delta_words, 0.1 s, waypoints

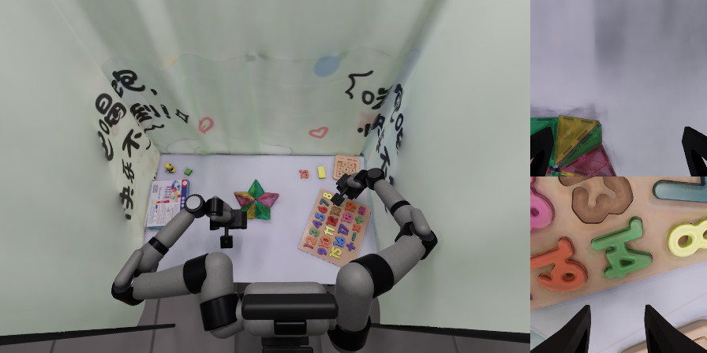R 337 1128 486, 1 100 0, -72 1 69, 36. L -151 1046 318, 0 100 -2, -100 0 -3, 89. Camera 1188, -1 89 45, 100 2 0

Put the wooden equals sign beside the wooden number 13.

R right 35 up 3 near 27 tipnear 1 ccw 9 tipright 1 open 1 L close 1
